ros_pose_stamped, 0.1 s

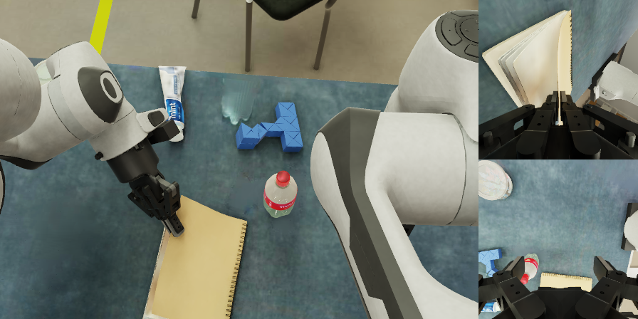R 321 -245 300, -5 1 -100, -100 -2 5, 85. L 334 60 89, -64 -49 -59, -17 -66 73, 3. Camera 48 -63 1008, 41 2 -91, 4 -100 0
right_pose: {position: {x: 0.3214, y: -0.2454, z: 0.3002}, orientation: {x: 0.715, y: -0.699, z: -0.020, w: 0.016}}
right_gripper: {position: 0.0849}
left_pose: {position: {x: 0.3336, y: 0.0603, z: 0.0885}, orientation: {x: 0.866, y: -0.215, z: -0.282, w: 0.354}}
left_gripper: {position: 0.0031}

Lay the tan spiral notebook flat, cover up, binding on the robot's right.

left_pose: {position: {x: 0.3170, y: 0.0658, z: 0.0732}, orientation: {x: 0.849, y: -0.168, z: -0.244, w: 0.438}}
left_gripper: {position: 0.0000}
